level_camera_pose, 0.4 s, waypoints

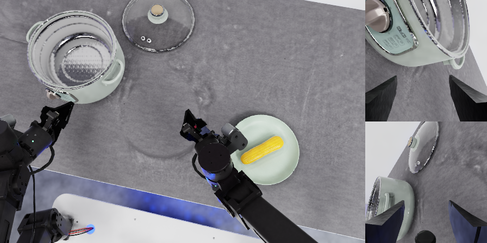R 28 677 194, -31 39 87, 51 84 -20, 51. L -291 673 209, 36 49 79, 56 -79 24, 59. Camera 806, 0 96 26, 100 0 0
R507669298469539587551584480051 L427668302536549579556421524059

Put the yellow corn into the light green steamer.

R527670286472556578564571471052 L454668297556560558574433498060
